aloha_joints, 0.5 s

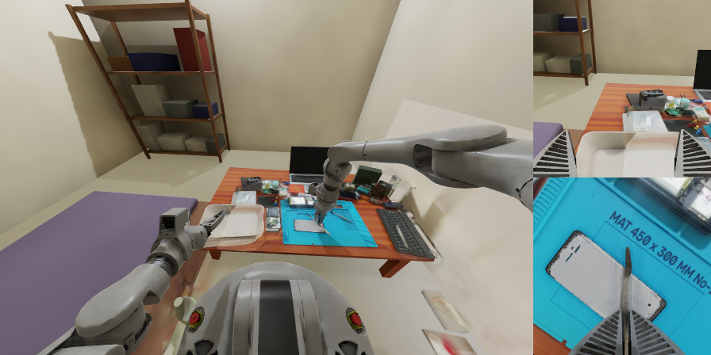R joints 39 -35 -115 -70 97 -66 2, 522 -239 49, -1 0 -100, 56 -83 -1, 5. L joints 106 -1 -6 -166 -4 42 -3, 404 248 262, 93 0 -37, 0 -100 1, 119. Base. Camera 39 25 689, 81 0 -59, 0 -100 0
[1.851, -0.018, -0.104, -2.903, -0.066, 0.731, -0.055, 0.99, 0.682, -0.611, -2.003, -1.225, 1.692, -1.154, 0.027, 0.05, 0.000, 0.000, 0.000]

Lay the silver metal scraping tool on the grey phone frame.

[1.851, -0.018, -0.104, -2.903, -0.066, 0.731, -0.055, 0.99, 0.667, -0.503, -2.020, -1.136, 1.747, -1.140, -0.001, 0.00, 0.000, 0.000, 0.000]
